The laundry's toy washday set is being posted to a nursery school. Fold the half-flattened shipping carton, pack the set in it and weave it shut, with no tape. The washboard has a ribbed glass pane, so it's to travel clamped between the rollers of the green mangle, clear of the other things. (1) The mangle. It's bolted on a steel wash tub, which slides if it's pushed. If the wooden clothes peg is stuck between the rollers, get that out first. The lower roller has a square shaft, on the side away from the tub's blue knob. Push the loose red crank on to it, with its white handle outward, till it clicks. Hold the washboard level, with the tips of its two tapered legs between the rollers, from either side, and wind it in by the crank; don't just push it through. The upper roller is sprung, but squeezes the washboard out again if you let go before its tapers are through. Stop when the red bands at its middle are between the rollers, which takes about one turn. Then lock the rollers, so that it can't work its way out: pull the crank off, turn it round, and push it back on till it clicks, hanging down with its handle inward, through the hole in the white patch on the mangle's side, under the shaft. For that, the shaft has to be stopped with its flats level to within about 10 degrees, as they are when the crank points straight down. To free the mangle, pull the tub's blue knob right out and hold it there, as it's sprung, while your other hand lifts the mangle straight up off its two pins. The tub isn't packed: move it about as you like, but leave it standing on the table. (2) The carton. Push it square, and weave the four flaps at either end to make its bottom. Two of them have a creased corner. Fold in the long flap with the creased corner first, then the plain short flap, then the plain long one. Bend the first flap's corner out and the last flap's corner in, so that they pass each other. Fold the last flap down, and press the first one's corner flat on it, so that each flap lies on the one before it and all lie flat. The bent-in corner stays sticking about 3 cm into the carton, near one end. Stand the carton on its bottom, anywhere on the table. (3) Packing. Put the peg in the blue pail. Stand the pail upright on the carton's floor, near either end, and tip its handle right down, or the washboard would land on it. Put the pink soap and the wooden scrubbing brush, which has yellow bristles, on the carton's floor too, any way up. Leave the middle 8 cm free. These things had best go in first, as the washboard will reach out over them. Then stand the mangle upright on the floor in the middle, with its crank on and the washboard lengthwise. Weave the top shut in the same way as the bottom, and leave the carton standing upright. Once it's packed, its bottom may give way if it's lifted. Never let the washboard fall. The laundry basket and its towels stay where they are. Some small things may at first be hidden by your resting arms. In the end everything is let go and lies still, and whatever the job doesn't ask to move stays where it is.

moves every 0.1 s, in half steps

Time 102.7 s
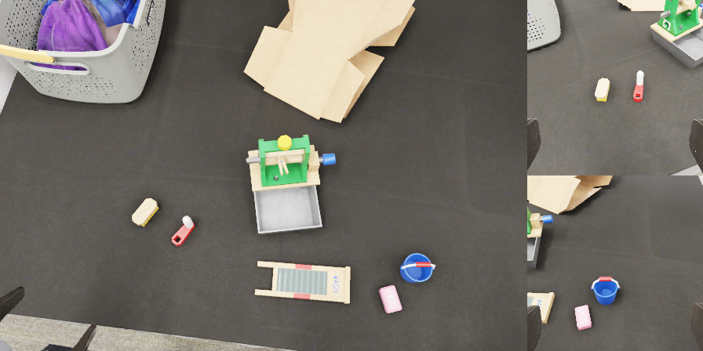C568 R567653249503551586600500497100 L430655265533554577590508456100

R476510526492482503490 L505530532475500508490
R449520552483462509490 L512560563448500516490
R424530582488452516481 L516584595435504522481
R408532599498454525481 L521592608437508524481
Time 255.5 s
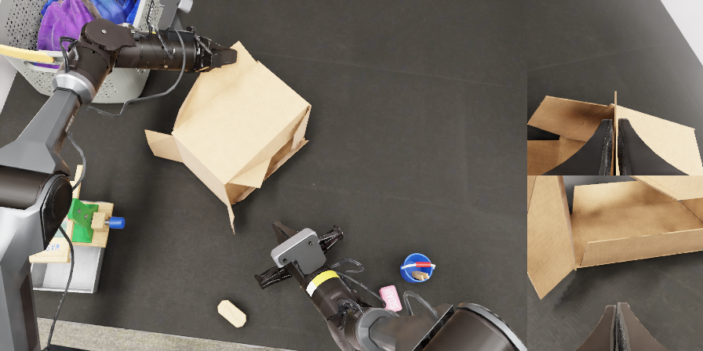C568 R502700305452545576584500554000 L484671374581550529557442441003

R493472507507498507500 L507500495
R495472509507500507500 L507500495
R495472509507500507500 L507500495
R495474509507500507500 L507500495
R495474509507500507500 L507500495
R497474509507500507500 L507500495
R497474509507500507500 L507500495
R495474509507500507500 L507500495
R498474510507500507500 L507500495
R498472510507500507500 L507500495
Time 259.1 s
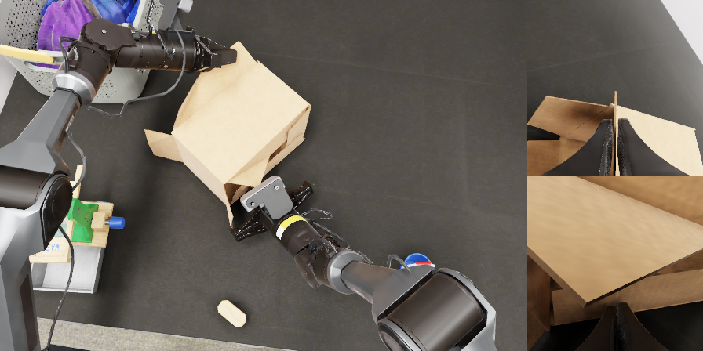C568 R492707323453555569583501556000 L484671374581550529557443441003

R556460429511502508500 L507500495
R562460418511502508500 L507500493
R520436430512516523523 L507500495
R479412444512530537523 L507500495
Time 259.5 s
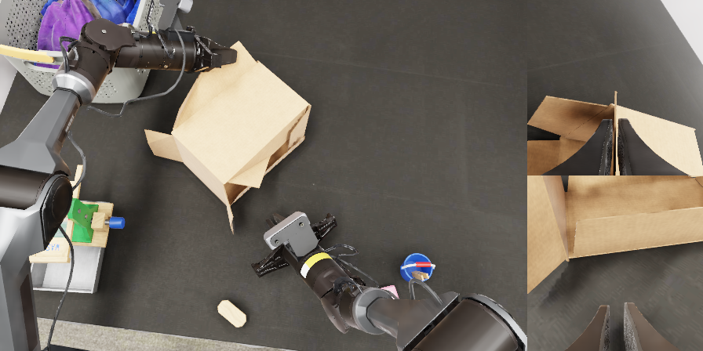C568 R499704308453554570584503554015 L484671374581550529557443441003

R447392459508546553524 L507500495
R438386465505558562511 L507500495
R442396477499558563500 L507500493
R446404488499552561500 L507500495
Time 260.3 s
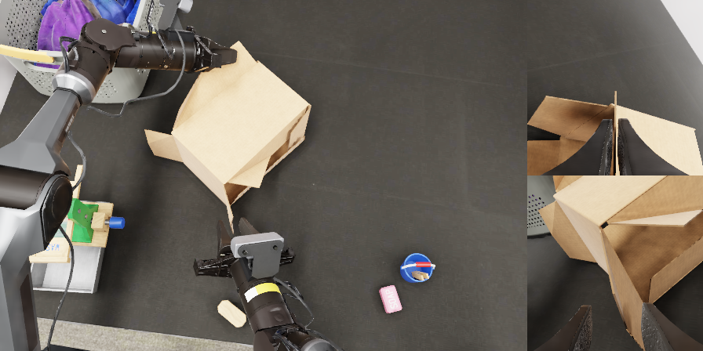C568 R483688304465540585590539519032 L484671374581550529557443441003

R492484538507504507500 L507500495
R493480523507502505500 L507500495
R494476515507502505500 L507500495
R496476515507502505500 L507500495
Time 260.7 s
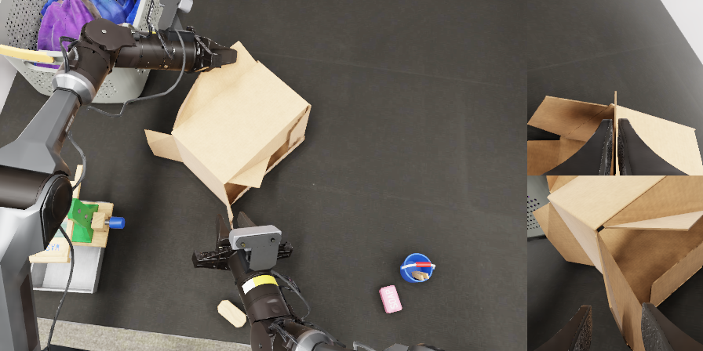C568 R482689306466540585590539518032 L484671374581550529557443441003

R498476514507502505500 L507500495
R498476514507502505500 L507500495
R498476514507502505500 L507500495
R498476514507502505500 L507500495
R498476514507502505500 L507500495
R498476514507502505500 L507500495
R500478510507502505500 L507500495
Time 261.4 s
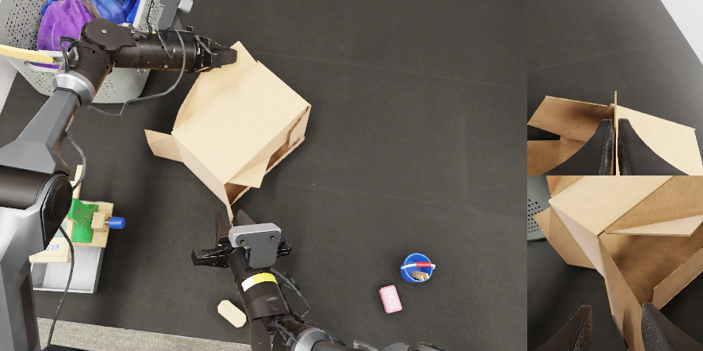C568 R482689307466539585590540518032 L484671374581550529557443441003

R499482508507502503500 L507500495
R501486506 L507500493
R501488504 L507500495
R501490504 L507500495
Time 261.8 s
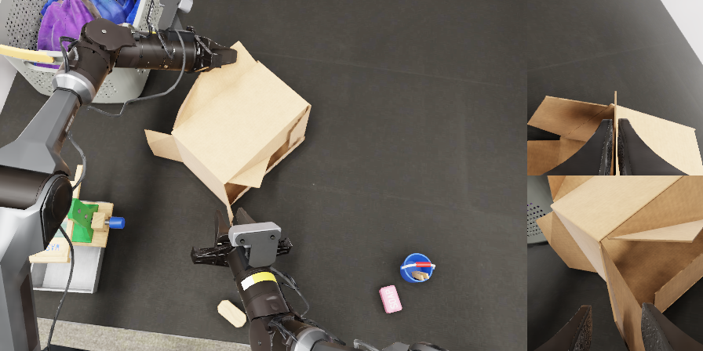C568 R482688307466538586590540518032 L484671374581550529557443441003

R501490504 L507500495
R500490502 L507500495
R500490502 L507500495
R500490502 L507500495
R500490502 L507500495
R501490504 L507500495
R500492502 L507500495
R500494502 L507500495
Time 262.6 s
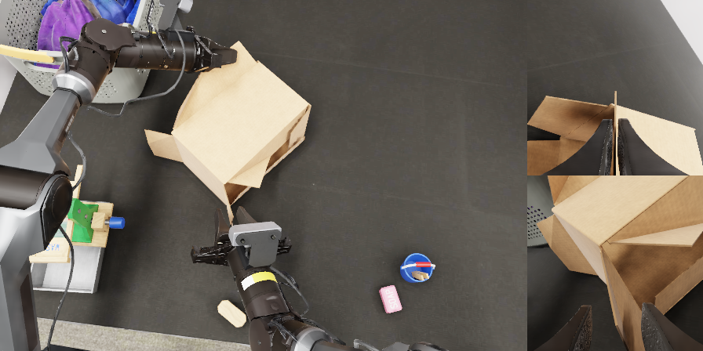C568 R482687307466537586590540518032 L484671374581550529557443441003

R500494500 L507500493
R500496500 L507500495
R500496500 L507500495
R500496500 L507500495
R494498503502502500500 L507500495
R489502506502506500500 L507500495
R495502505493514521500 L507500495
R506502501484522541500 L507500495
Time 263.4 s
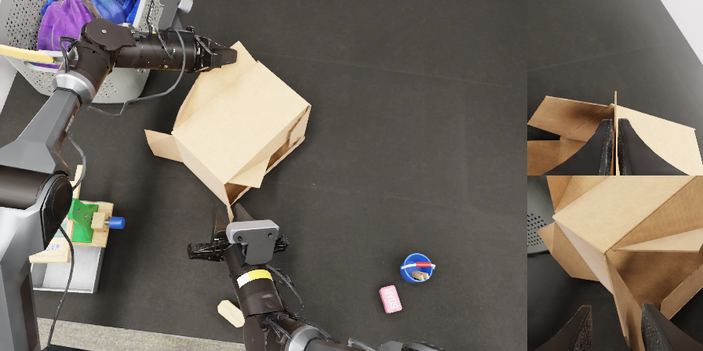C568 R481686309468536588588545514032 L484671374581550529557443441003

R512502498477526560500 L507500495
R514500498474528567500 L507500495
R516502498474528571500 L507500493
R517502495474528569500 L507500493
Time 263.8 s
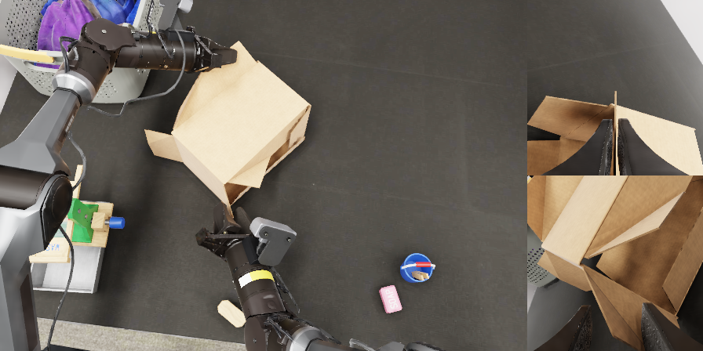C568 R482687309468536588566575493032 L484671374581550529557443441003

R518506497474528569500 L507500495
R516506498474526569500 L507500495
R516508500474526571500 L507500493
R520510501473528573500 L505500493
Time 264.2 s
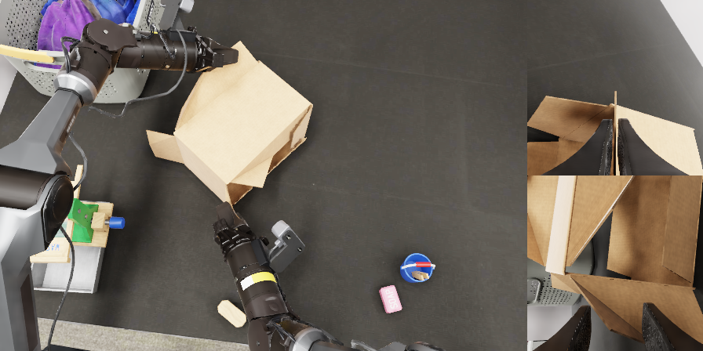C568 R482687308466535587537590478033 L484671374581550530557442442003

R523516503472532571500 L503500493
R525522506470534571500 L499500494
R526532508475530559500 L497498494
R526542508479526548500 L495496493502506502498
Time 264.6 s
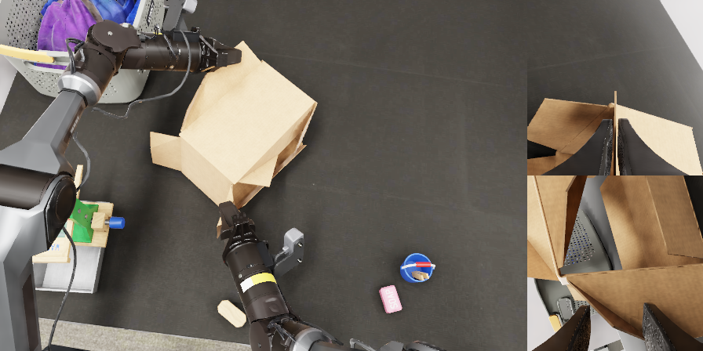C568 R481687308464532587496593464034 L485671374581550531558441444003

R528548508484518529500 L495494491502508502498
R529554508486514514500 L494494489504508501498
R531554505484512504500 L496492486504510501498
R531552505484510500500 L496494486504510501498
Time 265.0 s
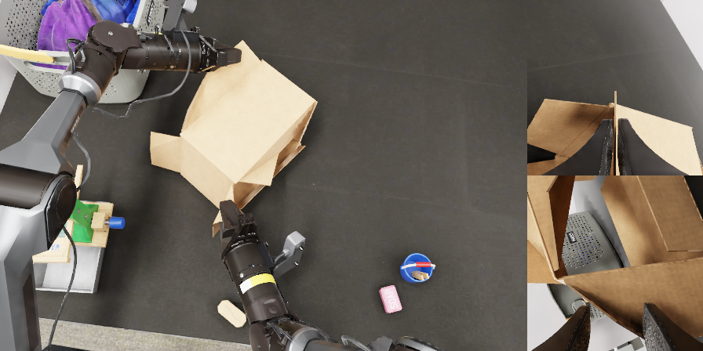C568 R480687308463529589485592464034 L485672375581550531558441444002

R534548497484510498500 L496492486504510501498
R535546491484510498500 L496494486504510501498
R543536465485508496500 L496494486504510501498
R551526440485508496500 L496492486504510501498
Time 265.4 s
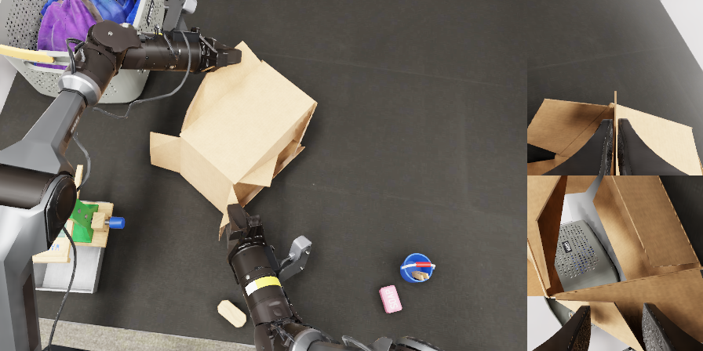C568 R483689307466531589484591462034 L485672374581550530558441444002

R541512437500494474500 L494494489504508501498
R520496444517480453500 L495494493504508501498
R510494462534464428500 L495494493504506501498
R508496471541456413500 L495492493504506501498
